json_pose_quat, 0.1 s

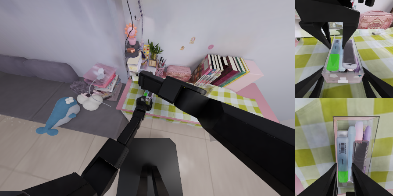R 608 27 58, 9 -3 -100, -32 -95 0, 30. L 543 30 35, 92 -30 -25, -31 -95 0, 71. Base. Camera 216 25 598, 51 0 -86, 1 -100 0
{"right": {"position": [0.608, 0.027, 0.058], "rotation": [0.007, 0.986, -0.160, 0.046], "gripper": 0.030}, "left": {"position": [0.543, 0.030, 0.035], "rotation": [0.095, 0.782, -0.123, 0.604], "gripper": 0.071}, "base": [0.000, 0.000, 0.000]}

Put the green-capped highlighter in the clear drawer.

{"right": {"position": [0.609, 0.027, 0.059], "rotation": [0.008, 0.986, -0.159, 0.051]}, "left": {"position": [0.543, 0.030, 0.036], "gripper": 0.060}, "base": [0.000, 0.000, -0.001]}
